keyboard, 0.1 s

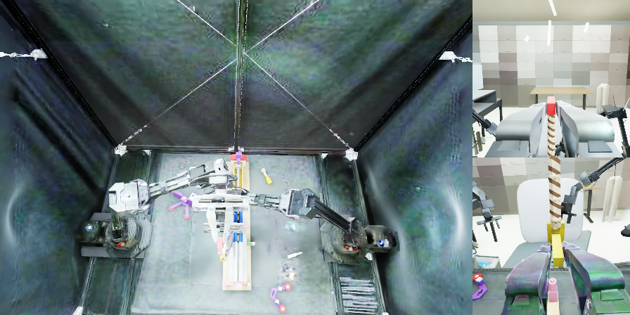R -25 1008 125, 0 -8 -100, -100 0 0, 9. L -25 679 113, 0 -22 -97, -100 0 0, 9. Camera 1216, 2 89 45, 100 -2 0

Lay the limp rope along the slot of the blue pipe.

R> d1 f1 w6 i2 x9 L> d1 f3 s2 i1 x9
